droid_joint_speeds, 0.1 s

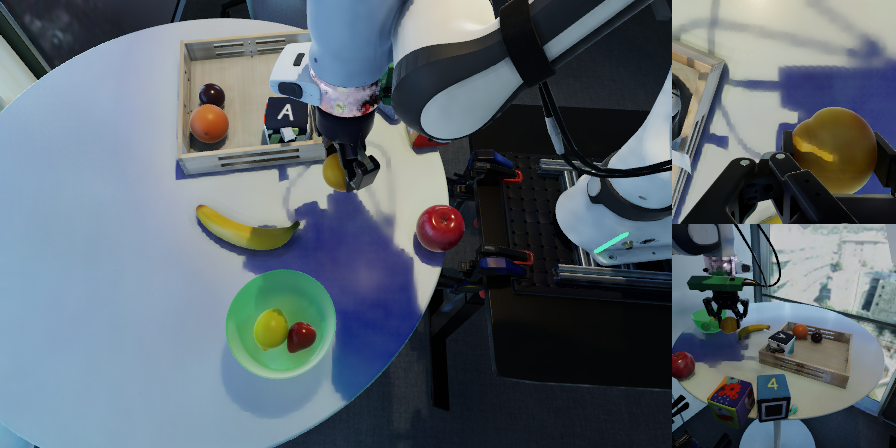R joints 0 -3 4 -141 1 138 -31, 476 35 122, 0 1 -100, -57 82 0, 57. Camera 465 406 676, 2 -45 -89, -100 -7 1

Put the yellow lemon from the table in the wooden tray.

[-0.02, -0.02, 0.00, 0.03, 0.00, -0.05, 0.00, 0.57]
